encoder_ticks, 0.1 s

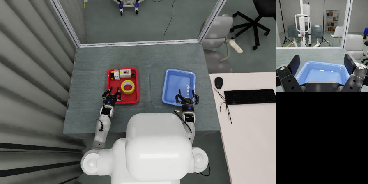R joints 7 1 -14 -100 84 -11 3, 434 -321 223, 100 -6 1, -6 -100 3, 88. L joints -4 9 -11 -89 -76 -1 -12, 482 183 152, 95 -20 -23, 20 98 -4, 47. Camera 25 33 1234, 37 -2 -93, -3 -100 1
2127,2056,1885,906,3004,1919,2082,88,2007,2149,1919,1038,1182,2039,1909,47

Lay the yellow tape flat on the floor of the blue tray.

2127,2056,1885,906,3004,1919,2082,88,1872,2143,1876,1142,1188,2011,1712,46
